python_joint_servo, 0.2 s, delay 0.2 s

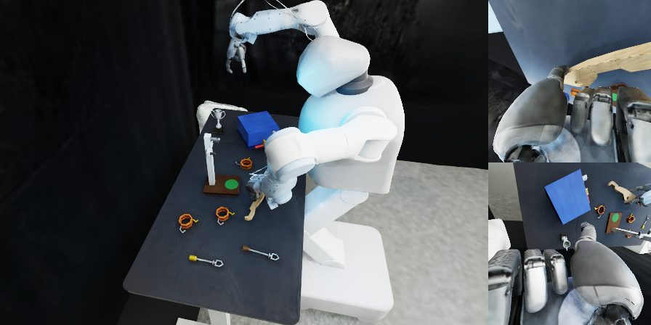R joints 159 -38 -80 70 -37 54 -17, 459 -451 349, -42 6 -90, -65 68 35, 95, tips -67 -39 198, -70 -150 199, -27 -76 98, -7 -80 92, 11 -87 83. L joints 113 -33 -69 116 -79 -38 -19, 311 80 41, -10 -32 -94, 95 -30 0, 49, tips -52 68 199, -53 129 200, -22 76 100, -3 78 94, 16 85 83. Camera 309 932 973, 7 -74 -67, -100 -10 0
right.servo_j([2.772, -0.657, -1.403, 1.222, -0.648, 0.936, -0.302])
right.gripper.move(0.095)
right.move_thumb(-0.067, -0.039, 0.198)
right.move_index(-0.070, -0.150, 0.199)
right.move_middle(-0.027, -0.076, 0.098)
right.move_ring(-0.007, -0.080, 0.092)
right.move_little(0.011, -0.087, 0.083)
left.servo_j([1.964, -0.573, -1.204, 2.022, -1.373, -0.667, -0.339])
left.gripper.move(0.049)
left.move_thumb(-0.052, 0.068, 0.199)
left.move_index(-0.053, 0.129, 0.200)
left.move_middle(-0.022, 0.076, 0.100)
left.move_ring(-0.003, 0.078, 0.094)
left.move_little(0.016, 0.085, 0.083)

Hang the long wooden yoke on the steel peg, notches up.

left.servo_j([1.899, -0.603, -1.115, 2.023, -1.446, -0.643, -0.361])
left.gripper.move(0.002)
